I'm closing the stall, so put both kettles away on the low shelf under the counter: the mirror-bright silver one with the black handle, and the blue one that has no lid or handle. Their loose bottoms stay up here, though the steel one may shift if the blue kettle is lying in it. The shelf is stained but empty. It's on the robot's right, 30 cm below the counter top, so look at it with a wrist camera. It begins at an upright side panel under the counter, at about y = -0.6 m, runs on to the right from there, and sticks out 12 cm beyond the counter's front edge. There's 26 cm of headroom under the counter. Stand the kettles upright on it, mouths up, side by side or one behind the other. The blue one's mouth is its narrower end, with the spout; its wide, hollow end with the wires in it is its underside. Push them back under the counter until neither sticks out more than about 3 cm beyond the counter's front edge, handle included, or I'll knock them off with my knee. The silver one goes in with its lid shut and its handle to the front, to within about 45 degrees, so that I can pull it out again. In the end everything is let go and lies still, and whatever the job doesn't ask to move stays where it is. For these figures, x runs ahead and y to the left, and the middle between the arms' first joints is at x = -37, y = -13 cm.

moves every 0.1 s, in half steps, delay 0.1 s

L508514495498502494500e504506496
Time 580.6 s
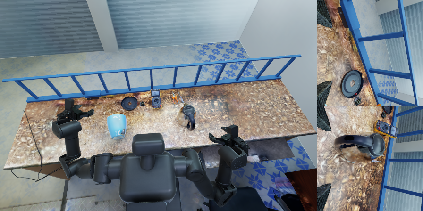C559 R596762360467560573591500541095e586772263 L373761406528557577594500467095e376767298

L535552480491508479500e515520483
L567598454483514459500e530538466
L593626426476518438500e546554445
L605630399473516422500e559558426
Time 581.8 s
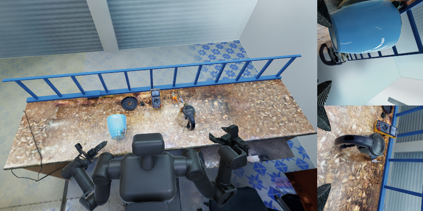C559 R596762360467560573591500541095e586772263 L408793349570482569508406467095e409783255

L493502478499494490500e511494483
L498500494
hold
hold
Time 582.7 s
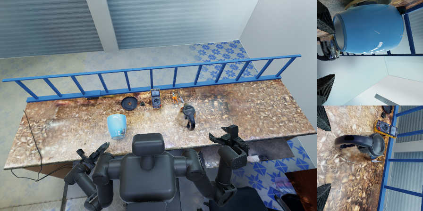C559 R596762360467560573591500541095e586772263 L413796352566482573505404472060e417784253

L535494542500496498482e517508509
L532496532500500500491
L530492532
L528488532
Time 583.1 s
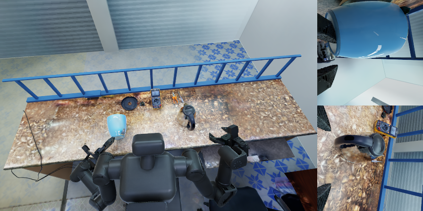C559 R596762360467560573591500541095e586772263 L419795359564483575506404473044e421786257

L526488532e502502506
L526486532e496500502
L515500515498500500460
L506500504500500498460
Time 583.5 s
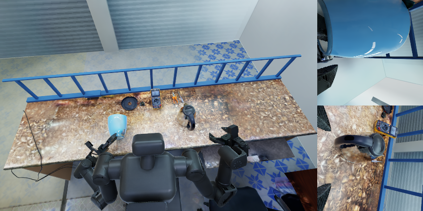C559 R596762360467560573591500541095e586772263 L424793365564482575505404472034e422787259

L502498500500500500467
L500498500500500500486
L500502500500500502492
L500502502500500500492
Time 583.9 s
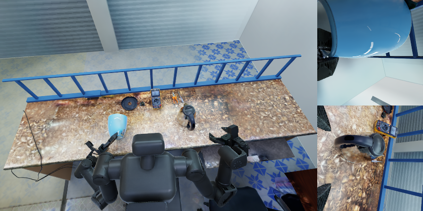C559 R596762360467560573591500541095e586772263 L424793364564481574505404472009e423788259

L500502502500500500492
L497482516484500497492
L494462530468498494492
L487446539468498492492
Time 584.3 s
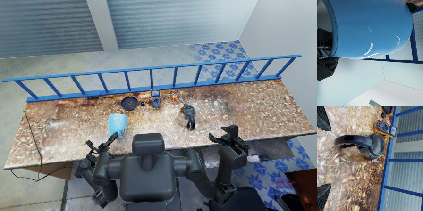C559 R596762360467560573591500541095e586772263 L424791367564488576504402481009e420787260

L485436541463498490492e393456447
L483428545455498487492e362434429
L491434542445502484493e356420434
L499436542443504480493e366422459
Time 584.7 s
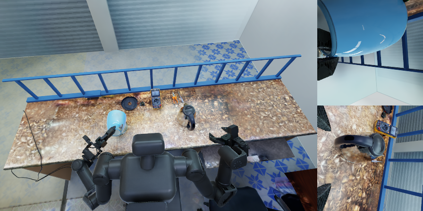C559 R596762360467560573591500541095e586772263 L419780376560500580501400500008e406782257

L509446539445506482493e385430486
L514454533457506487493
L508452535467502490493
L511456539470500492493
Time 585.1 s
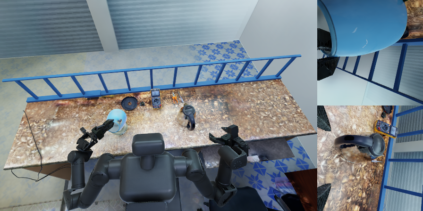C559 R596762360467560573591500541095e586772263 L418772384561523576490407536008e386770256

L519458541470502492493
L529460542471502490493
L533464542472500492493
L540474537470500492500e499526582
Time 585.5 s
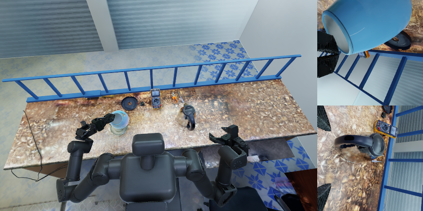C559 R596762360467560573591500541095e586772263 L422766393562537569484419557000e378767267

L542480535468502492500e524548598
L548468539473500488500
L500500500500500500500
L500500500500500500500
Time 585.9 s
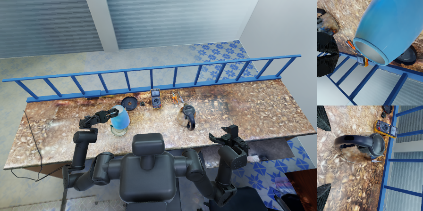C559 R596762360467560573591500541095e586772263 L427764397564545562483429568000e378771280

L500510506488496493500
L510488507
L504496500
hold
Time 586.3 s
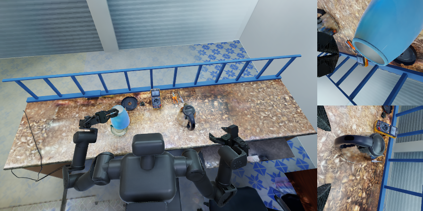C559 R596762360467560573591500541095e586772263 L427766398564547561480433572000e378771279

L504498500
L479484489500492500500
L451472479500484500500
L443472476500482500500e535530480
L444474474500482500500e547538489
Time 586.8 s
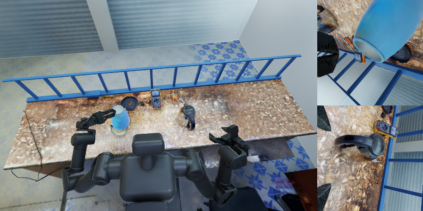C559 R596762360467560573591500541095e586772263 L419763394558548565475434571000e380772276

L443462476502480498500
L443464478502482500500
L443470476502482500500e523516491
L442470474500480500500e524518494
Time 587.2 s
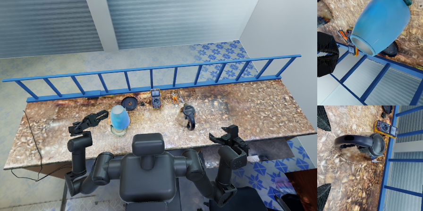C559 R596762360467560573591500541095e586772263 L408757389550548573466434567000e385776274

L445466476502482498500
L443466476504482500500
L440468474502480500500
L444472474500482500500
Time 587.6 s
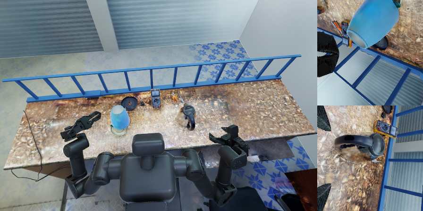C559 R596762360467560573591500541095e586772263 L396750384540547579457433561000e388778272

L444472474500482500500
L442470474500482500500
L445472476500484500500
L467482486502490502500
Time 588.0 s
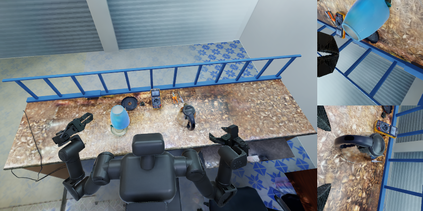C559 R596762360467560573591500541095e586772263 L385745379530547583450434556000e387777271

L475484488502492502500
L473484488500490500500
L473484488500490500500
L479486491500494500500
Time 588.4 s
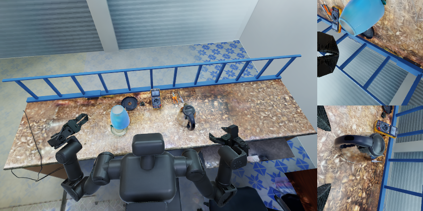C559 R596762360467560573591500541095e586772263 L380742377525547585447434553000e386776271

L482490493500494500500e493490489
L484492495e493492487
L488496493500496502500
L488496495
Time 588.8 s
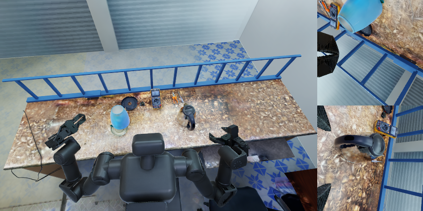C559 R596762360467560573591500541095e586772263 L377740376522547585445433551000e384774270

L490494495
L490494495500496500500
L490494495
L494496498
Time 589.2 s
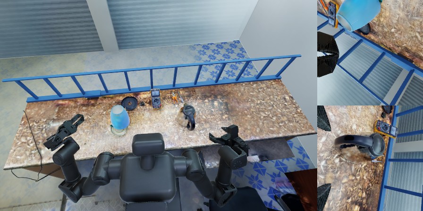C559 R596762360467560573591500541095e586772263 L375739375520547586444433550000e384774269

hold
hold
hold
R492506505500500500490
R483514511500502500490
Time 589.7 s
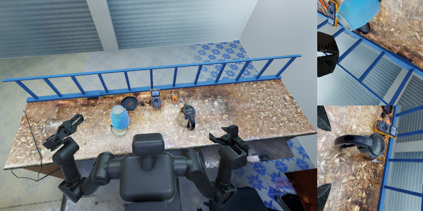C559 R596762360468560573591500541094e586772263 L375739375520547586444433550000e384774269

R477516513498502500491
R477516515498502500495e503494490
R477516515e503494488
R479518509
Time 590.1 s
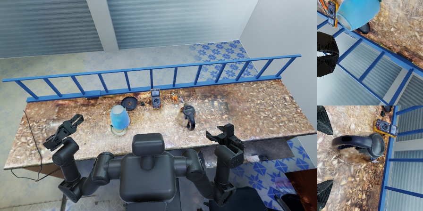C559 R591766363469560574592500539085e585773263 L374739375520547586444433550000e384774269

R482514507
R481514509498502500490
R481514513498502500490
R475514514500500500492
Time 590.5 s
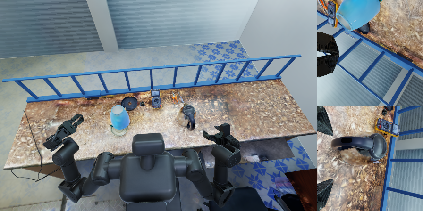C559 R588769365470561573593500538079e584773263 L374739375520547586444433550000e384774269

R477514515500502500500
R477516513
R477516515498502500500
R481512511
